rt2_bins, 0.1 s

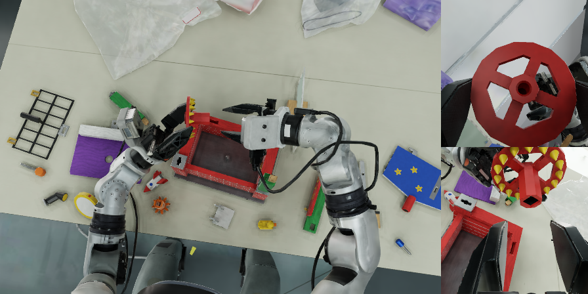R 344 6 201, 10 91 -41, 89 10 44, 34. L 339 75 198, 57 -64 52, -75 -14 64, 76. Camera 141 -16 837, 24 4 -97, 17 -98 0

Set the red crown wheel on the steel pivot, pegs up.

0 128 128 128 128 127 128 150 128 128 128 128 128 128 148
